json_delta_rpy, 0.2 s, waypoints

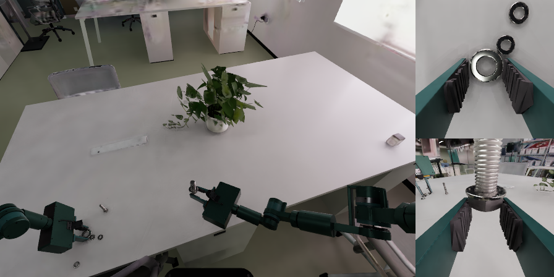R 424 54 114, 46 87 -15, 88 -47 0, 31. L 297 500 15, 9 -23 -97, -93 -36 0, 36. Base. Camera 59 2 853, 66 0 -75, 0 -100 0

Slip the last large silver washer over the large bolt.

{"right": {"position": {"x": -2.1, "y": 3.7, "z": 3.7}, "rotation": {"roll": 0.1, "pitch": -0.1, "yaw": 0.1}, "grip": 0.00}, "left": {"position": {"x": 0.7, "y": 0.6, "z": 0.0}, "rotation": {"roll": 0.6, "pitch": 0.4, "yaw": -0.1}, "grip": 0.38}, "base": {"forward": 0.0, "left": 0.0, "turn_left": -0.1}}
